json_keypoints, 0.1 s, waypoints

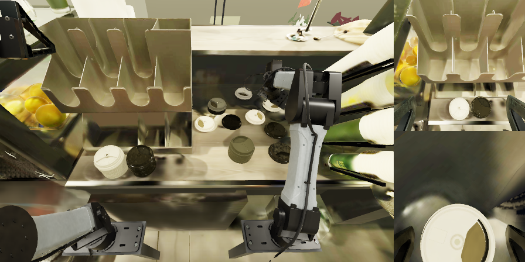R 569 -412 45, 44 -52 -73, -76 -65 0, 98. L 207 289 439, 79 0 -61, 1 -100 0, 98. Camera -74 -3 548, 66 -2 -75, -1 -100 1
{"right": {"points": [516.1, -349.3, 132.4, 614.1, -373.5, 44.8, 524.3, -449.7, 44.5]}, "left": {"points": [111.2, 288.3, 511.7, 207.0, 229.8, 439.0, 206.2, 348.0, 438.8]}}

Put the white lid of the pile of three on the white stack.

{"right": {"points": [512.9, -343.2, 116.3, 612.1, -368.3, 30.1, 522.3, -445.2, 30.2]}, "left": {"points": [110.3, 288.4, 511.3, 205.8, 229.4, 438.5, 206.0, 347.5, 438.8]}}
